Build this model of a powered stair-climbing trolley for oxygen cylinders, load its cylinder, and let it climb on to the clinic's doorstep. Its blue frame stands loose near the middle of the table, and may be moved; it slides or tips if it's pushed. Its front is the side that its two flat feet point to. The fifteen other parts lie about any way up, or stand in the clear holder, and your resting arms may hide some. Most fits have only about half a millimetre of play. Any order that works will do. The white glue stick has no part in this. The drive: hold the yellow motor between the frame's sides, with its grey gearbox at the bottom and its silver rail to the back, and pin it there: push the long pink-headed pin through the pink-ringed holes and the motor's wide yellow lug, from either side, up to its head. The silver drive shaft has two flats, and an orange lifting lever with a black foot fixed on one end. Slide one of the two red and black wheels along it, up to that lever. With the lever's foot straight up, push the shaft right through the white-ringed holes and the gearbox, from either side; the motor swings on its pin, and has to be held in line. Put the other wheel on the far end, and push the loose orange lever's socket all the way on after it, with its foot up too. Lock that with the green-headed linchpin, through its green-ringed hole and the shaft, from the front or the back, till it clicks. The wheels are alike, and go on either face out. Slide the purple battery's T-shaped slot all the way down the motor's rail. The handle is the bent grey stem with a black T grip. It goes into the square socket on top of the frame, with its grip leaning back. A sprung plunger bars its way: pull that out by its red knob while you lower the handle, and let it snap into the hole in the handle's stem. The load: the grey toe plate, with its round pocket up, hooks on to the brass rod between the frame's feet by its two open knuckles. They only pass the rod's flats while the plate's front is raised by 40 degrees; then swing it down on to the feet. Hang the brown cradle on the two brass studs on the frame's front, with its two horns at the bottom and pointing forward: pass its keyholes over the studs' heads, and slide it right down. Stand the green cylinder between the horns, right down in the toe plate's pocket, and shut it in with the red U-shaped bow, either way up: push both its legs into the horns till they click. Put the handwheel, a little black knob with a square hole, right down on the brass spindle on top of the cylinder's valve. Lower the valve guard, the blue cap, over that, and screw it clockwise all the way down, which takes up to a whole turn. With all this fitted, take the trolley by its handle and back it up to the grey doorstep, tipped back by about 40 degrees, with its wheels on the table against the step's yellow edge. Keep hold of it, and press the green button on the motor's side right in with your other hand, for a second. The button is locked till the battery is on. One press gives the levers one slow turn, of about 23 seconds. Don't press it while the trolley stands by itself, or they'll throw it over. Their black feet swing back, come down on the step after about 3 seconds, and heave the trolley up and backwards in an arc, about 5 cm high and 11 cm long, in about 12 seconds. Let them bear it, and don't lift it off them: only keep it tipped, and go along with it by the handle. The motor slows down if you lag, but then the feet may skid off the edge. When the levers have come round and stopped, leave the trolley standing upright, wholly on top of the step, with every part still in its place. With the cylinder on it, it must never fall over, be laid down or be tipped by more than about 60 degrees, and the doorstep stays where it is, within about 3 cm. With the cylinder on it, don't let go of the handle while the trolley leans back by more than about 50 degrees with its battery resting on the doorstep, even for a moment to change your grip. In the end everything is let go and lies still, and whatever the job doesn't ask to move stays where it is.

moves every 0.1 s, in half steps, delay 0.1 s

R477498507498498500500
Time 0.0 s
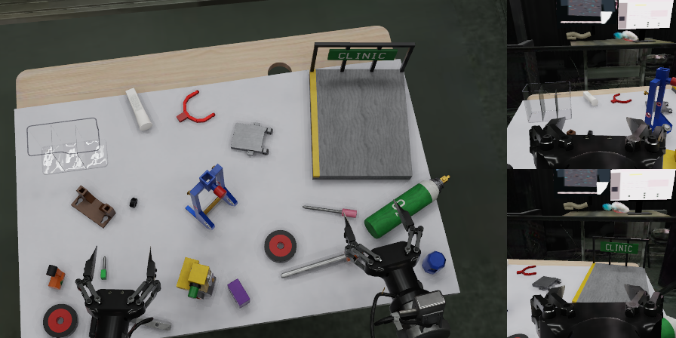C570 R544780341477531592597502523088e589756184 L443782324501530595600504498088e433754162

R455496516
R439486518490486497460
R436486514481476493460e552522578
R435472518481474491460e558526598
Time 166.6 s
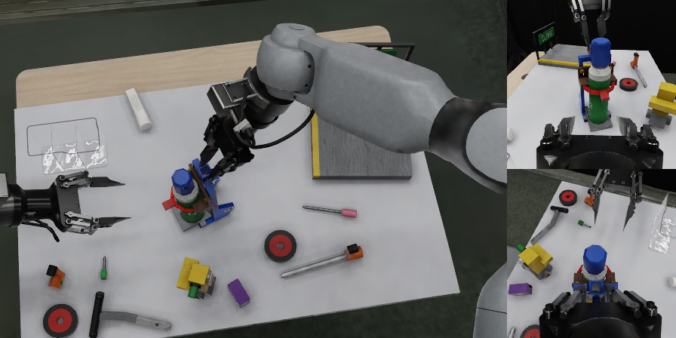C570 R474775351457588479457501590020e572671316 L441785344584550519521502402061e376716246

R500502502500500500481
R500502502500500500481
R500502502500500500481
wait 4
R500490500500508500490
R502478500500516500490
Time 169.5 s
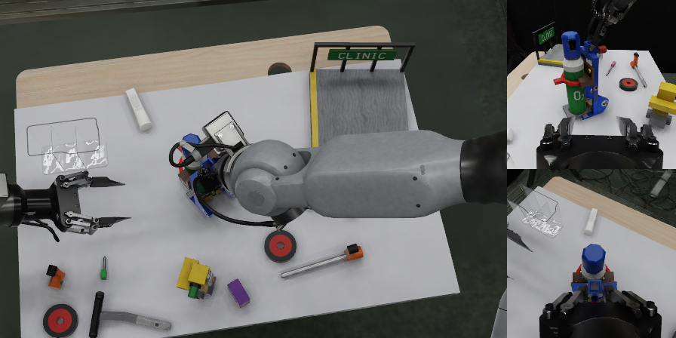C570 R476774357473588539583501556020e578667314 L441785344584550519521502402061e376716246

R492490503502536500490
R491490505502538500490
R493490509502538502490e476546517
R495490509502538502490e482562518
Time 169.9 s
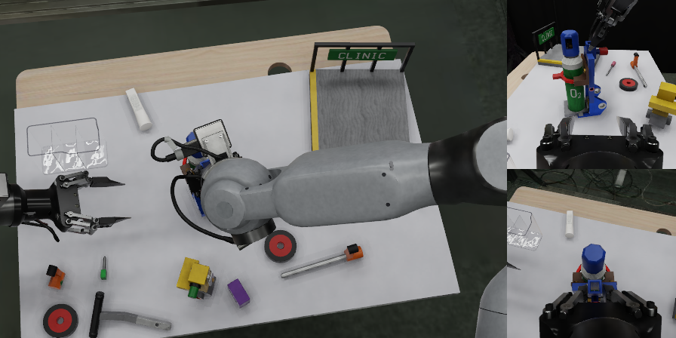C570 R476774357486588545595500531020e570670316 L441785344584550519521502402061e376716246

R493494505500538502490
R489492505502536502490
R491490507502520502490e481530508
R495490507e501526504
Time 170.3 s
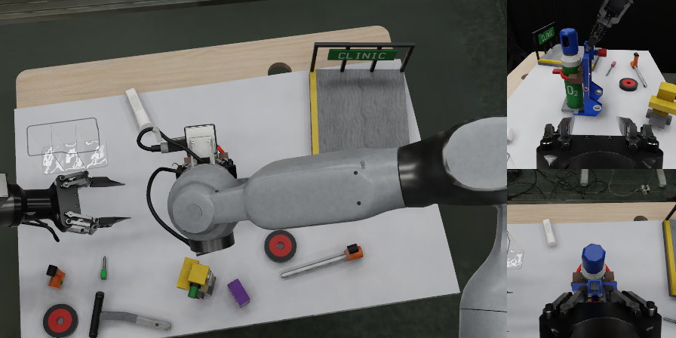C570 R476774357496588547600500508020e566678319 L441785344584550519521502402061e376716246

R497492508
R497490508
R497490506
R497490506
R497490506
R497490506
R497494506
R499502504
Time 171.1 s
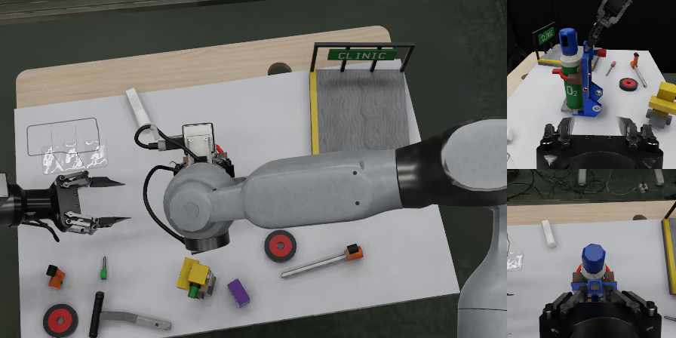C570 R475774358496588547600500508020e566681319 L441785344584550519521502402061e376716246

R500506502
R500510502e504528503
R502512502e506530503
R500512500
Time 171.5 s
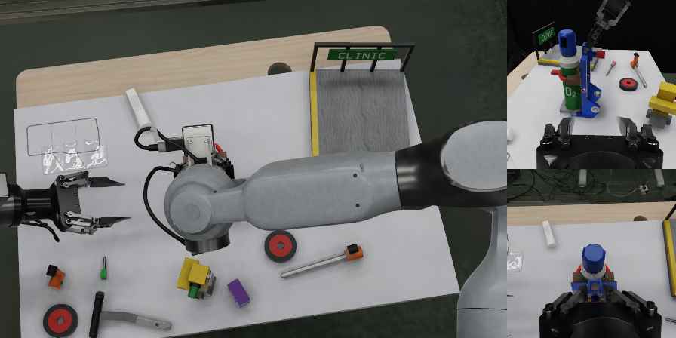C570 R476775358496588548600500508020e566683319 L441785344584550519521502402061e376716246

R500508500
R500506498
R500500500
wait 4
R500502498500500500514
R500502498500500500512
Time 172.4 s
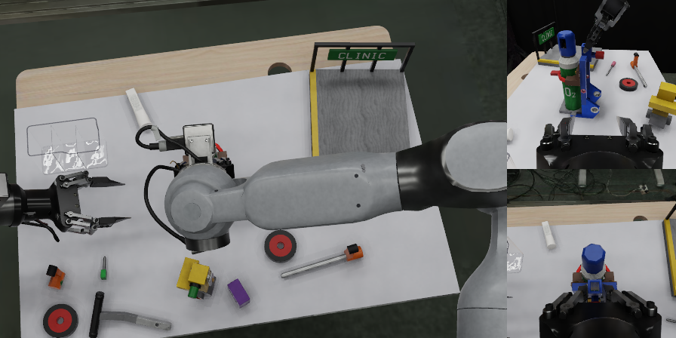C570 R475775359496588548600501508020e566684319 L441785344584550519521502402061e376716246

R500502498500500500510
hold
hold
hold
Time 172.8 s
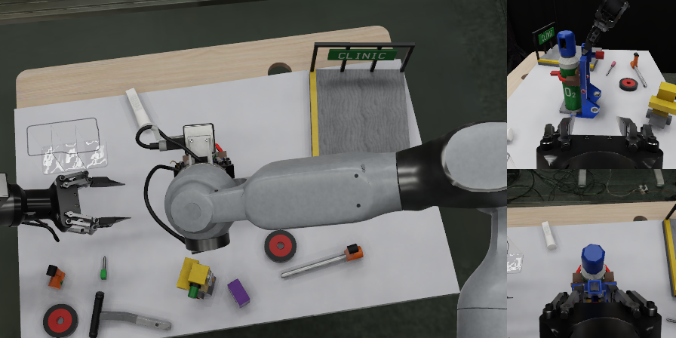C570 R475775359496588548600501507031e567684319 L441785344584550519521502402061e375716245

hold
R502480486 L514498498492488503500
R504456472 L529496496483474506500
R506460473501484506500 L545490482481474506511
R511480477501468510500 L550490474481474506511
R533500480501466508500 L550490470483474508508
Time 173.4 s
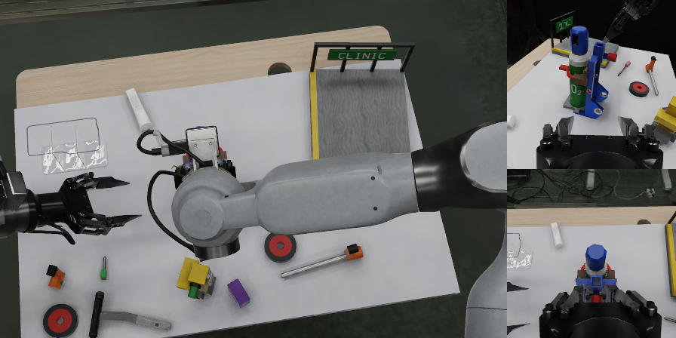C570 R476768354487587547598505519031e575682317 L447785344576558530542491410070e373712239

R539508479503466506500e598516473 L551490466483474508500
R551520479502464502500e601522465 L553488465485474510500
R555528477498464502500 L552488460485476510500
R563532484500468500500 L552488456487478510500
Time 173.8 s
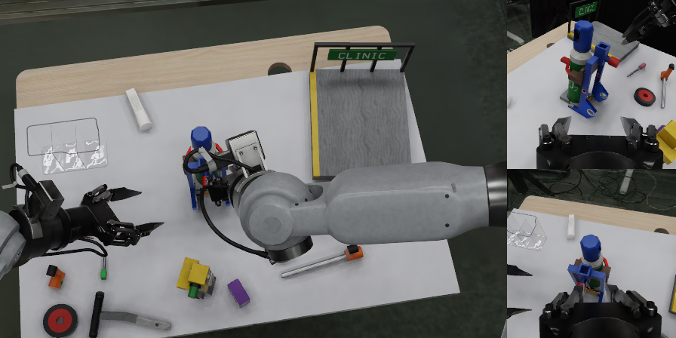C570 R484770351471585543589508544031e595683311 L456784339563568537561485423072e371709233

R568538487500470498500 L546490458486478512500
R548530486498480498500 L534492468491486509500
R550528490499482496500 L532492472493488509500
R554532489501474496500 L529498467489482511500
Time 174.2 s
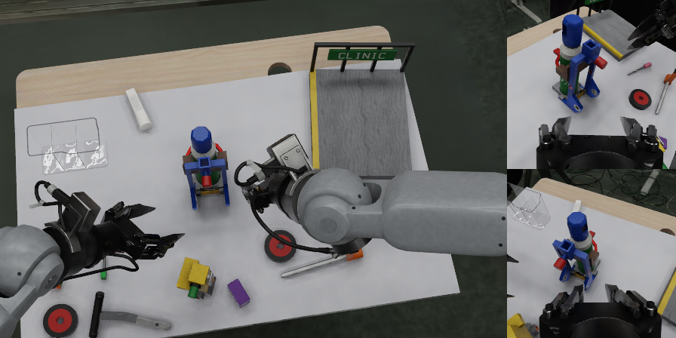C570 R494775349464585538579506561031e609684302 L460783333551576540574485434072e370707233

R559534494501480496500 L537494467491488509500e499466526
R555532493499482496500 L527496467492490511500
R560536492499478494500e532480468 L522498469490486513500
R567538499501480494500e528474469 L527498465488486513500e506472543
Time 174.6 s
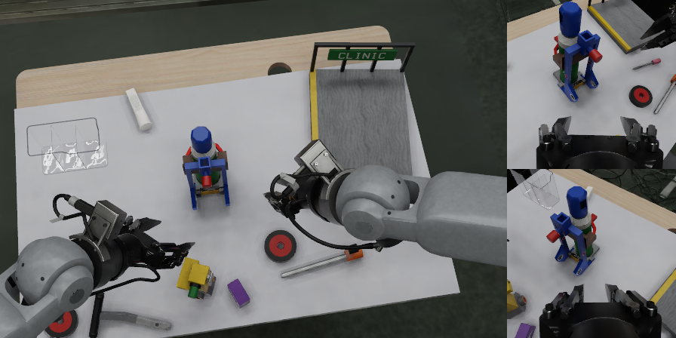C570 R506782347460586532568504574031e618684295 L466783327540583539583486445072e371703238

R566536501501480494500 L525498467490488513500
R569538499501480494500 L521500466490488513500
R568540501501480494500 L523500465490488513500
R566540501499480494500e512482483 L521502466488488513500e518476561
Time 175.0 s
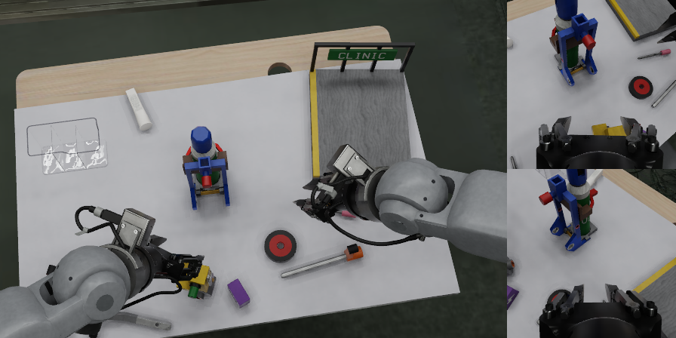C570 R518789346458587526554501584031e623681289 L469784321526590536589491456072e373701247

R568540501499480494500e506478489 L517504466488488515500e522468565
R570538503499480492500 L508504471490488517500
R570540501499480494500 L510506467488490515500
R566538503499480496500 L506508469486490514500
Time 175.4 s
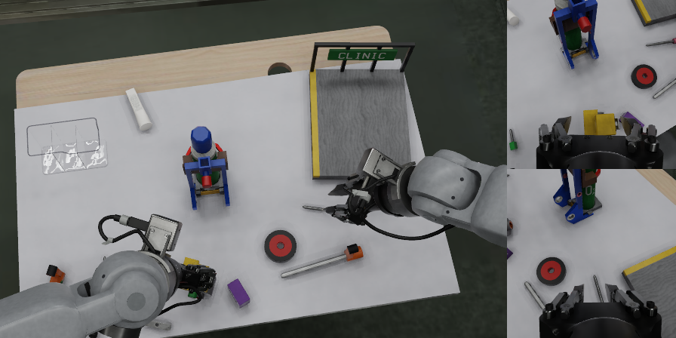C570 R530797345458589518539500592031e625679286 L471785314513595529594497466072e378697259

R560536502499484496500 L505508474488490513500e527476552
R542522506499490496500 L504506484493494507500e521470539
R534518502498490498500 L499502494
R530516502500490498500
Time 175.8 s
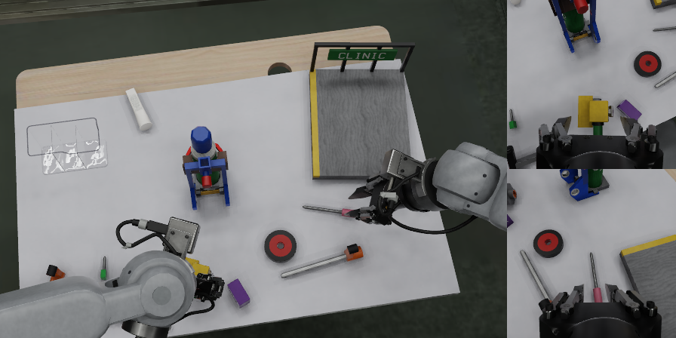C570 R539802345457590512528500596031e625679285 L472786310506597524595501470072e382694267

R530518502498492498500
R522514499498494500500 Le505478507
R520514501500496498500 Le505474509
R516512498498496498500 L496498501
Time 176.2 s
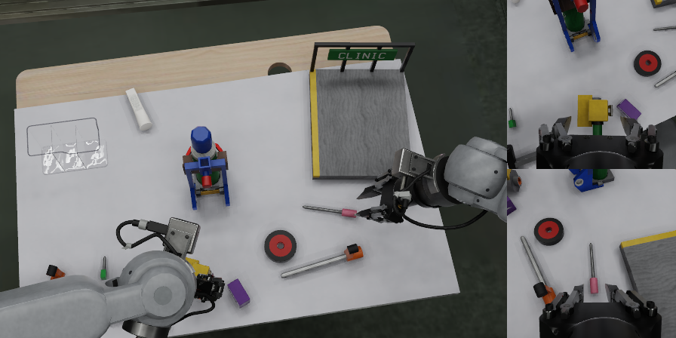C570 R543804345458590510523500597031e625679286 L472786310507597524595501470072e382692267

R516512498498496500500
R518512500500496500500
R518512498498496498500
R512508500 Le503486506
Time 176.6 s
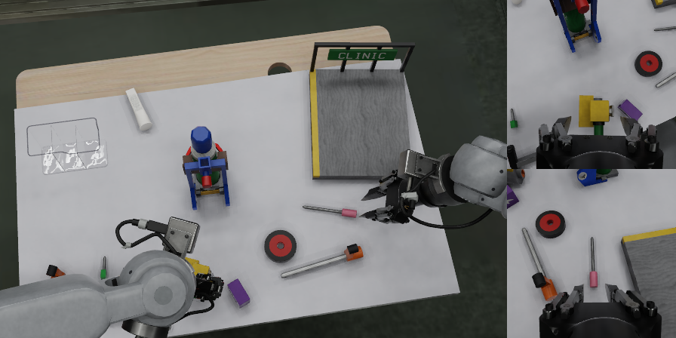C570 R546806345457590508520501598031e625679286 L472786310506597524595501470072e382690268

R506506501 Le503486506
R502504498
R502504498
R502504498
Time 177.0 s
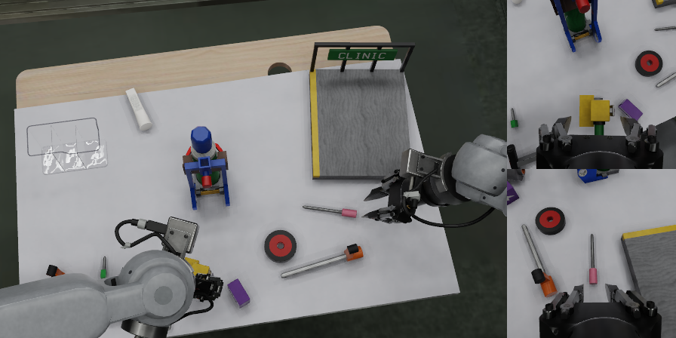C570 R546806345458590508520501598031e625679286 L471786310506597524595501470072e383689268

R502504498
hold
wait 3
L501516504
L503530508500500502500
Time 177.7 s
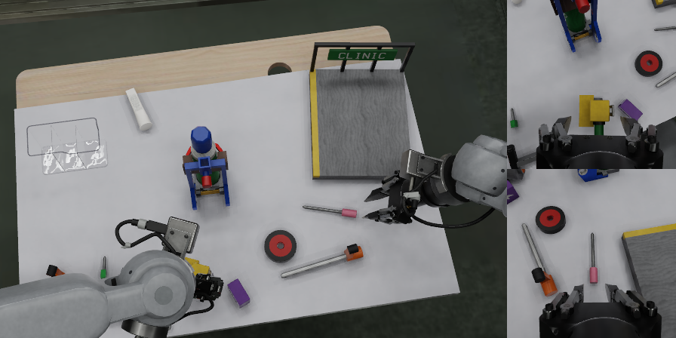C570 R546806345458590508520501598031e625679286 L472787311507597524595501470072e383689269

L499526504
L501522504
L501524506
L499524504
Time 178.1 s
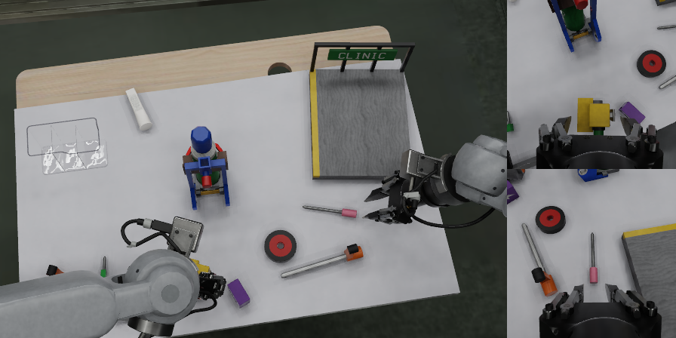C570 R546806345458590508520501598031e625679286 L472792312506597524595502470072e385691271

L498516502e509494511
L499514504e510490513
L497514508
L497516508
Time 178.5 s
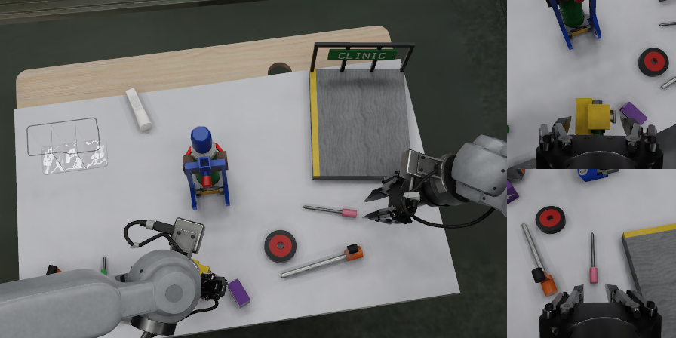C570 R546806345458590508520501598031e625679286 L473795313506597524595502470072e386691273

L499516504
L500514502
L500508500500500502460
L498504500500500502460
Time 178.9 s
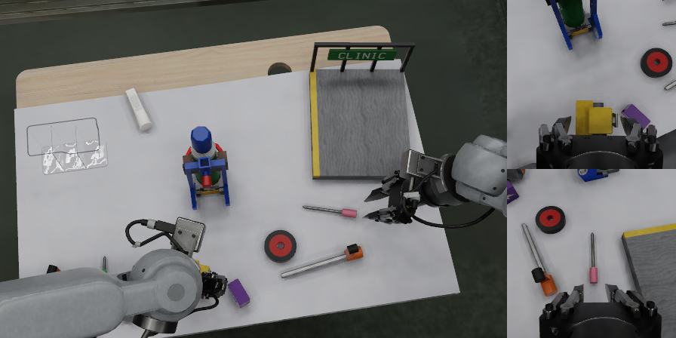C570 R546806345458590508520501598031e625679286 L473797313505597524595502470062e386691273

L498502500500500500460
L498502500500500500460
L498502500500500500460
L498502500500500500460
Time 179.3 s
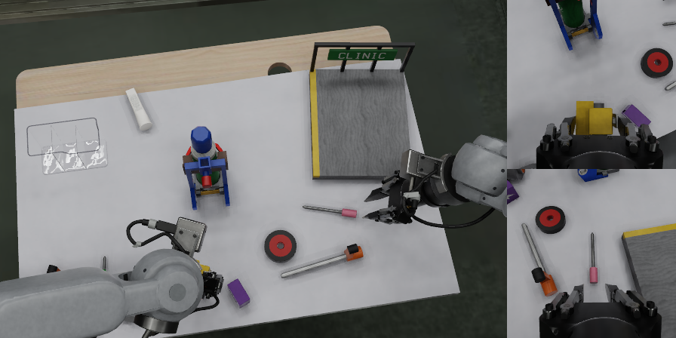C570 R546806345458590508520501598031e624680287 L473797313505597524595502470057e387691274

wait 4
R492514501
R486528502
R484528502
R489516505
